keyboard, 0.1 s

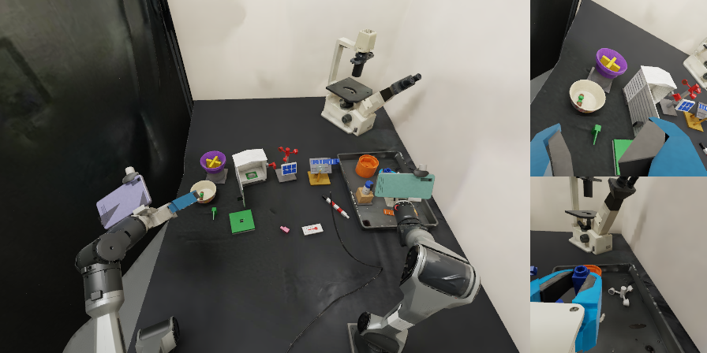R 449 699 615, 17 25 95, 99 -3 -16, 23. L -262 589 444, 16 47 87, 88 -46 8, 125. Camera 858, -1 75 66, 100 1 0

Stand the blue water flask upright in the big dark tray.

R> d6 f6 s1 x11
